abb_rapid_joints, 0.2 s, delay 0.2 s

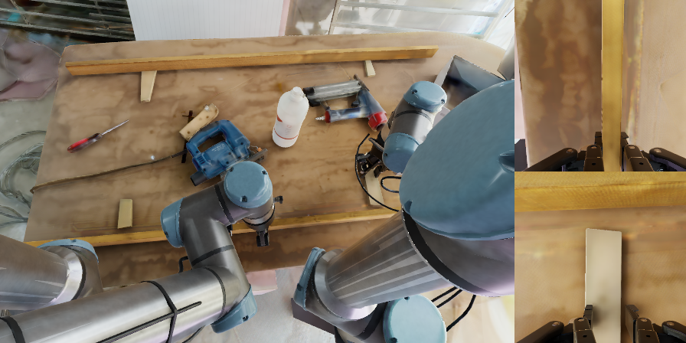R joints 57 -82 133 -135 -94 -31, 376 -398 20, -12 1 -99, 4 100 0, 38. L joints 18 -84 137 -151 -93 18, 244 -64 40, 0 -15 -99, 100 1 0, 18. Camera 78 1 768, 40 -8 -91, -10 -99 5
T_ROB_R: MoveAbsJ [57.1,-81.9,133.5,-135.4,-93.7,-30.7], vmax, fine, tool0;
T_ROB_R: g_MoveTo 38.2;
T_ROB_L: MoveAbsJ [18.4,-84.3,137.3,-151.0,-92.9,18.0], vmax, fine, tool0;
T_ROB_L: g_MoveTo 18.5;

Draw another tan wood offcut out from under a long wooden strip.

T_ROB_R: MoveAbsJ [57.1,-81.8,133.5,-135.6,-93.7,-30.7], vmax, fine, tool0;
T_ROB_R: g_MoveTo 63.6;
T_ROB_L: MoveAbsJ [18.3,-82.8,137.6,-152.3,-92.6,17.9], vmax, fine, tool0;
T_ROB_L: g_MoveTo 49.5;
